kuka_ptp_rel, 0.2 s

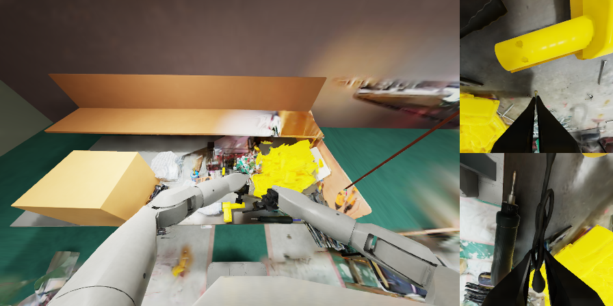R joints -27 -40 66 84 32 -26 63, 455 -186 59, -1 0 -100, 97 26 -1, 23. L joints 49 14 -90 -55 -62 -44 46, 550 -21 48, -3 -2 -100, 22 97 -3, 4. Torso joints -65. Base. Camera 159 59 943, 66 0 -75, 0 -100 0

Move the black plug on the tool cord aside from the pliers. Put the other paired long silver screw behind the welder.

R: PTP_REL {A1 -1.61, A2 -3.46, A3 0.62, A4 3.15, A5 0.52, A6 5.97, A7 1.20}
R: GRIP(8.8)
L: PTP_REL {A1 -0.78, A2 4.46, A3 2.18, A4 -2.43, A5 4.83, A6 0.64, A7 4.32}
L: GRIP(0.0)
SET_base({forward 0.0, left 0.0, turn_left -0.05})
